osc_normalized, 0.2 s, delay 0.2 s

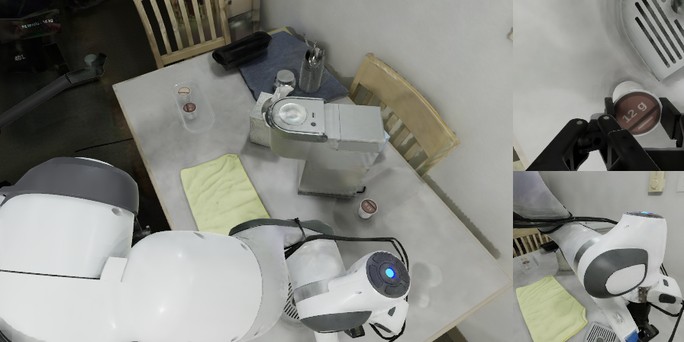R 523 -332 49, 0 0 -100, 34 94 0, 47. Camera 291 -336 888, 27 44 -86, 86 -51 0

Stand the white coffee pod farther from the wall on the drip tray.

[0.012, -0.004, 0.002, -0.005, -0.011, -0.002, 0.84]
